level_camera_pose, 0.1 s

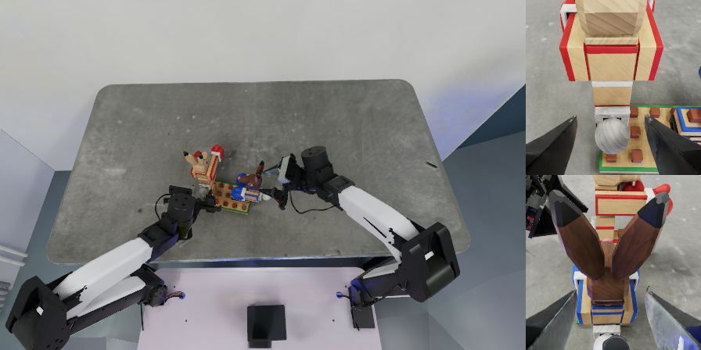R 5 745 382, -85 48 22, 24 -2 97, 55. L -187 798 381, 16 51 85, 98 -1 -18, 55. Camera 918, 0 88 48, 100 0 0
R501686346415548522524498597055 L453700345516551585598499482055

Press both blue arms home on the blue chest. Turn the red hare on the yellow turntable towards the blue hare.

R508687343414547521523498597055
